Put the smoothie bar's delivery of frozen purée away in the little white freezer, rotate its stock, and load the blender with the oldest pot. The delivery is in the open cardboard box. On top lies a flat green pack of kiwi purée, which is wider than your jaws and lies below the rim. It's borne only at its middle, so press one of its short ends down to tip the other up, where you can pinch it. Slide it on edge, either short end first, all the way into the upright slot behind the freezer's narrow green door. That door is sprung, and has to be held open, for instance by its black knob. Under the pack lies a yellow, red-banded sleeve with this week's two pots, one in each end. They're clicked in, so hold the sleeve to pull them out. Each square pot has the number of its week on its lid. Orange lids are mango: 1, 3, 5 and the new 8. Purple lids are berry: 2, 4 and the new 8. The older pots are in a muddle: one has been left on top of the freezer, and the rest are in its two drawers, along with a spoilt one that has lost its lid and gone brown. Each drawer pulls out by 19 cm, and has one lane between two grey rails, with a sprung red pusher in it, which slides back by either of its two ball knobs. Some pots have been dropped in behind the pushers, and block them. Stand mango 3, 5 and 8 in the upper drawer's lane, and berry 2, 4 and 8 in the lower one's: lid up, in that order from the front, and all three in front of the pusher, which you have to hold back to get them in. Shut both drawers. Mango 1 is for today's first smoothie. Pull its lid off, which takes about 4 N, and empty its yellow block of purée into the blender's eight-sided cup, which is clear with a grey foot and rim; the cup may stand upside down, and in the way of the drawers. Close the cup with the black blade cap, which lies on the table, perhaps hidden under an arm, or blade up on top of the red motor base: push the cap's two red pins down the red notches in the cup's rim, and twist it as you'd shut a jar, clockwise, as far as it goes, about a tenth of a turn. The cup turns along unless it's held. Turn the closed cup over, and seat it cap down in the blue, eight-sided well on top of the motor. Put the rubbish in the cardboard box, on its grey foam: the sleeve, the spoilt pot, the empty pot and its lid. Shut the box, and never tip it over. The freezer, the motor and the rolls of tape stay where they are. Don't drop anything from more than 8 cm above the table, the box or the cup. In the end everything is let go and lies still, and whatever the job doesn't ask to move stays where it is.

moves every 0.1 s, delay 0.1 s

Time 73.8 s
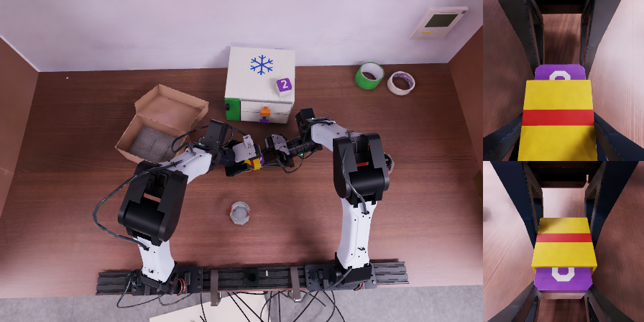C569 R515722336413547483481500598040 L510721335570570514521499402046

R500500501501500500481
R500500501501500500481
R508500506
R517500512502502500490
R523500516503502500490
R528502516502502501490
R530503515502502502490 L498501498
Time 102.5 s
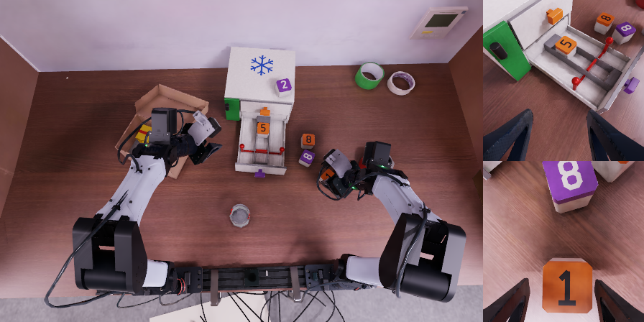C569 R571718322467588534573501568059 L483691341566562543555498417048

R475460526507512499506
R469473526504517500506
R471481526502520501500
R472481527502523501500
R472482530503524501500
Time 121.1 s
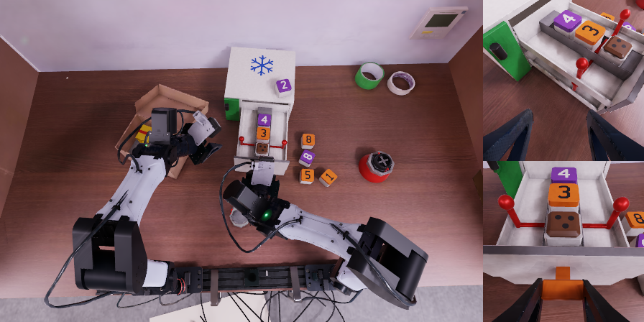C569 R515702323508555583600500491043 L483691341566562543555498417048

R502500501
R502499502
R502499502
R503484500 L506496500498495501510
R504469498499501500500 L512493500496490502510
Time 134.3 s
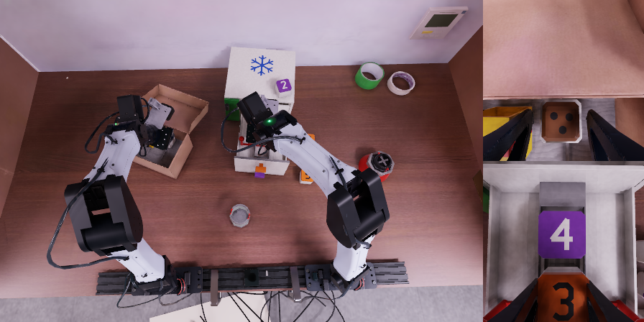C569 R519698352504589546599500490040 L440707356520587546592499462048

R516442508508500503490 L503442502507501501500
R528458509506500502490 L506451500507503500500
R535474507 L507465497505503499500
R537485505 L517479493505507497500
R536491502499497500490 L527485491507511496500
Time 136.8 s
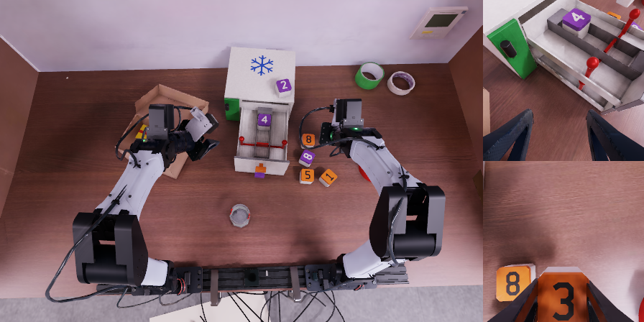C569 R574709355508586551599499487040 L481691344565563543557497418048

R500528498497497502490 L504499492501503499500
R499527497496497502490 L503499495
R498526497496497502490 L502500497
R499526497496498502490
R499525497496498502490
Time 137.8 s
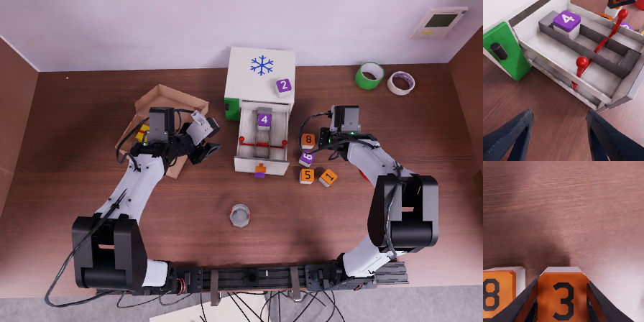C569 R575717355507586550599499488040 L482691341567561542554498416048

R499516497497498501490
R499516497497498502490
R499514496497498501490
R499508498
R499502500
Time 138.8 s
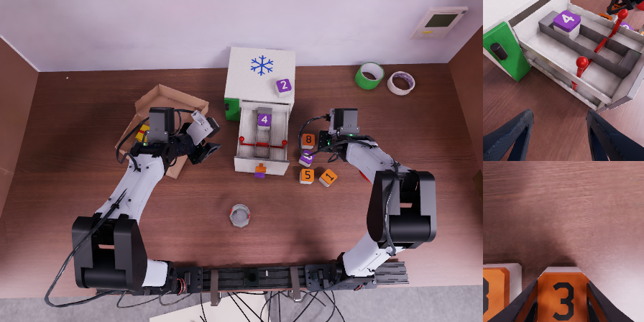C569 R574721354505587548600500490042 L482691341567561542554498416048

R500500501500501500515
hold
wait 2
R500482507503500500500
R500464513507500500500
R492449514507500500500
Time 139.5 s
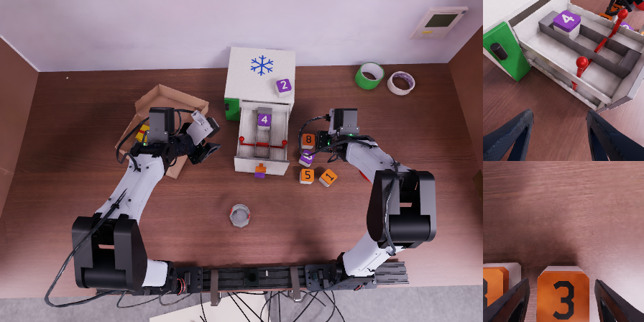C569 R574721354505588547600500490059 L482691341567561542554498416048

R485436514508500500500
R474437513509500500506
R464444513509500500506
R461456509507501500500
R462460508506502500505
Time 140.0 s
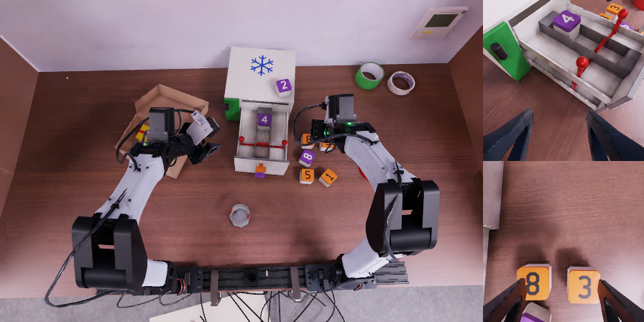C569 R566707357504587549600500492065 L482691341567561542554498416048

R463460508506503500505
R464461508506503500500
R462466508505503500500
R461472507504503500500
R462479507503503500500
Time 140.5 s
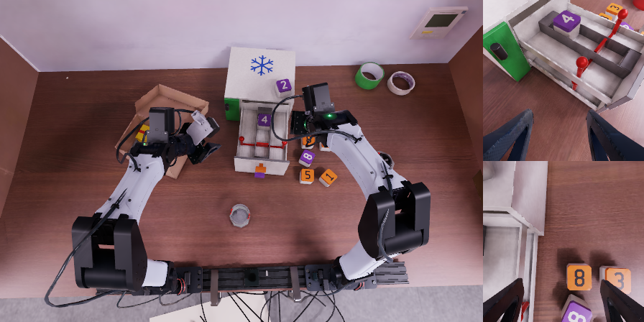C569 R550696359503586552600501493069 L482691341567561542554498416048

R461486506502504500500
R460488506502504500500
R460489506503503500500
R459491505503503500500
R461493505503503499500
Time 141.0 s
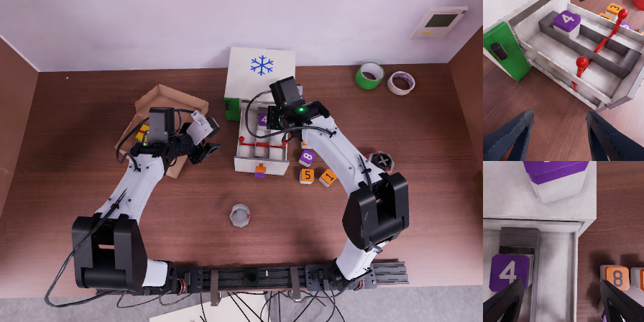C569 R533693361502585552600501493069 L482691341567561542554498416048

R466495505503503499500
R474501505502503499500
R483504504502504499500
R487505504502503499500
R492505503502502499500
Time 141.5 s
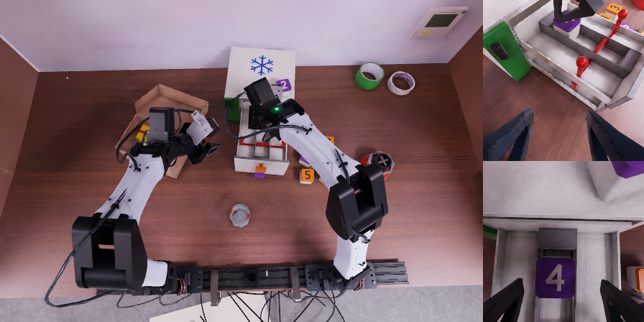C569 R521696362504586552600501492069 L482691341567561542554498416048

R494503505503502500500
R497502504503501500500
R499505502
R501509500
R502513498
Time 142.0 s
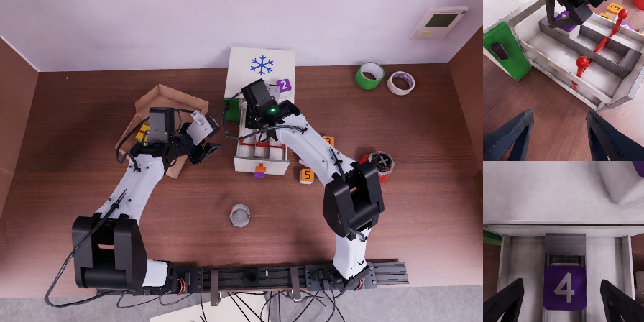C569 R519697364503584554600503491069 L482691341567561542554498416048

R503514498499501497500
R503511497499501497500
R503508497499501497500
R503505497
R503505498
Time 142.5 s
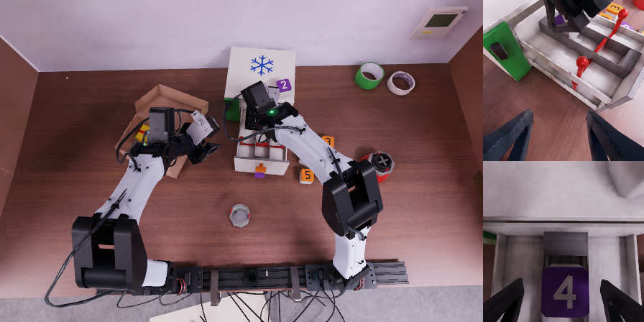C569 R519700364503584554600503491069 L482691341567561542554498416048

R503505498
R503505498
R502504498
R501504498
R500502498
R499501498
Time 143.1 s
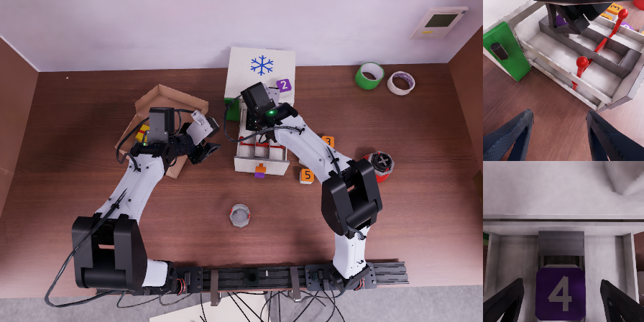C569 R520701364505584554599501490069 L482691341567561542554498416048

R498500499
R498500499
hold
hold
hold
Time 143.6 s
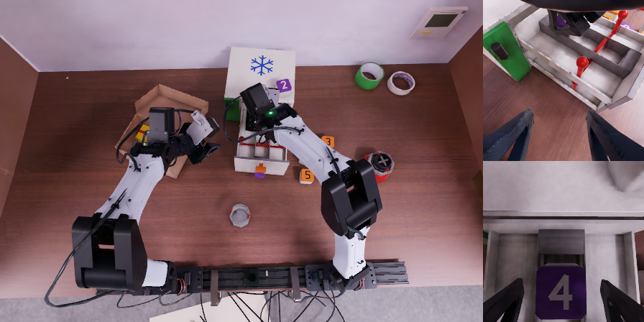C569 R520701364505584554599500490069 L482691341567561542554498416048

hold
R500500500500500501460
R500500500500500501460
R500499500500500501471
R500499500500500500481
R500499500500500500481
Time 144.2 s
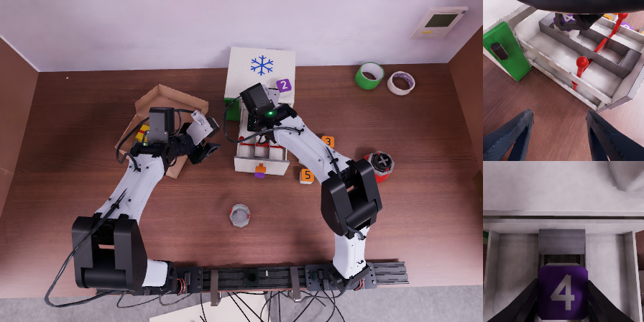C569 R520701364505584554599500490040 L482691341567561542554498416048

R500499500500500500481
R499484502502500501490 L511500501500504500500
R498469504504500503490 L523500502500508500500
R497461505505500503490 L527499504500509500500
R498447506507500504490 L530499508500511500500
R499435505508501504490 L531499509500512500500
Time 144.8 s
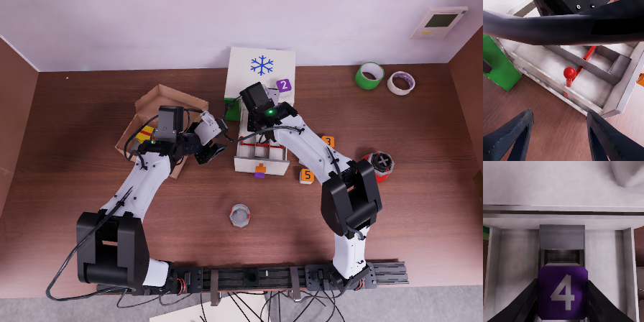C569 R520700362505586551600500490040 L489691341570561537548498412048

R500436505509501504490 L528499509501511500500
R506440494510501504490 L517499506501508499500
R512447481509500504490 L508498505501505499500
R515455475508500503490 L504498504501503499500
R518465470506500502490 L503498504501503499500
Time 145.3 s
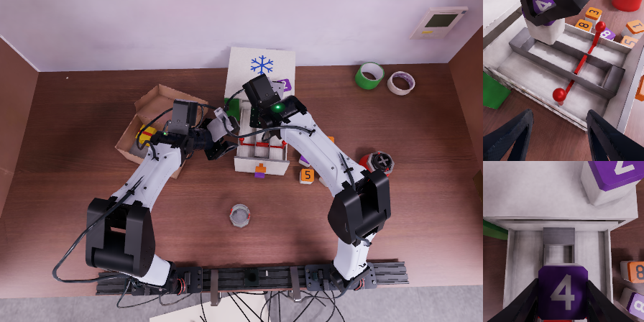C569 R522687359504585553600502490040 L496691342572562531541498409048

R520475467504500501490 L503499504500503499500
R522479464504500501490 L503499504500503499500
R515478476505500501490 L503499503
R514476477506500502490 L502499501
R516479473505500501490
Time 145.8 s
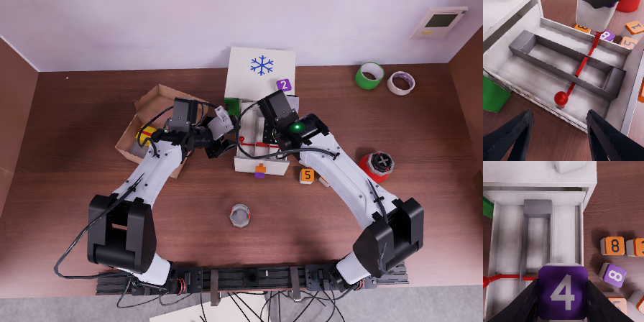C569 R529684345504585553600501490040 L496691343573562530539498408048

R521481465504500501490
R515479476505501502490
R516480475504501501490
R518484471503501500490
R523486463
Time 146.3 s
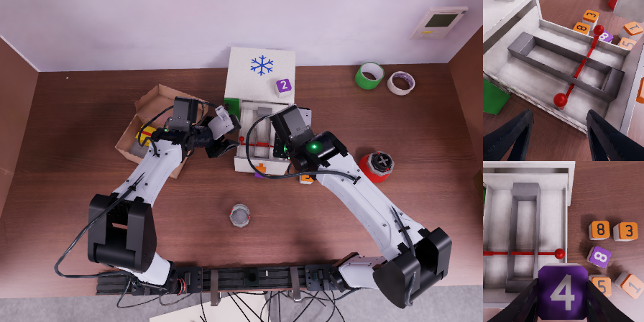C569 R536682334504585553600501490040 L497690343573561529538498408048

R516483475505500501490
R516486476505500501490
R518492472503500500490
R520495469
R519501471503500500490
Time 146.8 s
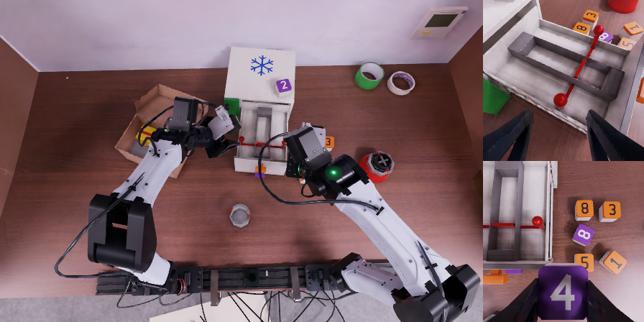C569 R543682321504585552600501490040 L497690343573561529538498408048

R517510473503500500490
R513512479
R509517488504500501490
R506522493505501501490
R507528491
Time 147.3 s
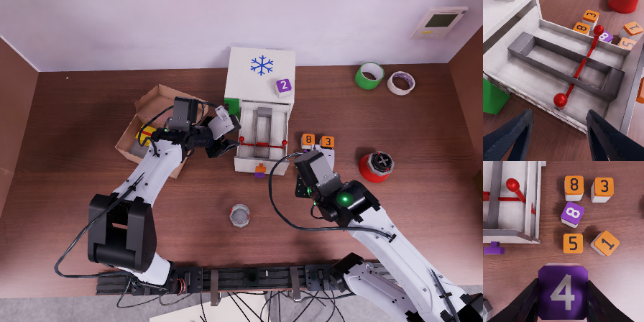C569 R548690311504585552600500491040 L497690343573561529538498408048

R507530492
R506530494
R505531495503500500490
R504519497
R503516499
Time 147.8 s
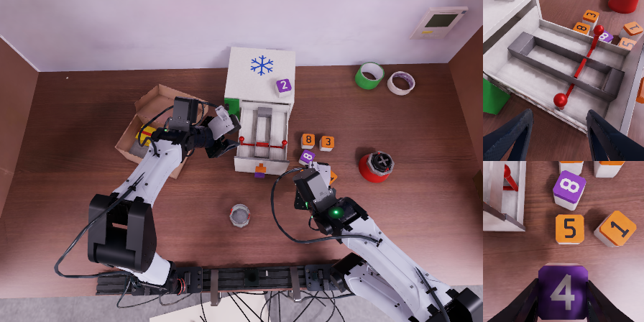C569 R551707307505586551600500490040 L497690343573561529538498408048

R501515501503500500490
R502518500
R502517499
R502508501
R501506502
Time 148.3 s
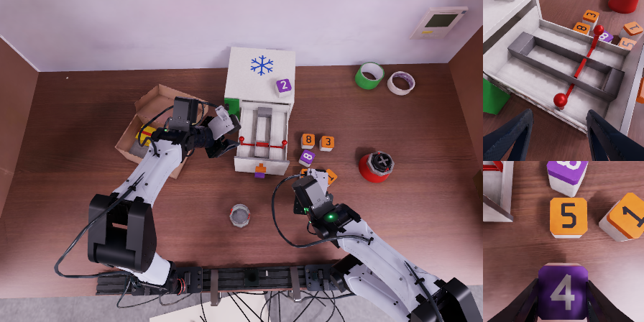C569 R551715306505586552600500490040 L497690343573561529538498408048

R500504504
R500506503
R501506502
R500505503
R500504503
